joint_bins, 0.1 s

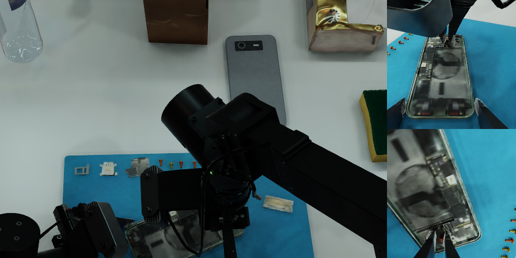R joints 37 122 90 -58 1 -55, 319 -55 23, 1 1 -100, 100 5 1, 10. L joints -27 108 21 58 35 20, 275 52 12, 38 -83 -41, -91 -41 0, 73. Camera 3 0 860, 47 -2 -88, -1 -100 2

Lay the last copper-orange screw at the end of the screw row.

128 128 128 128 129 128 0 128 128 128 128 128 128 182
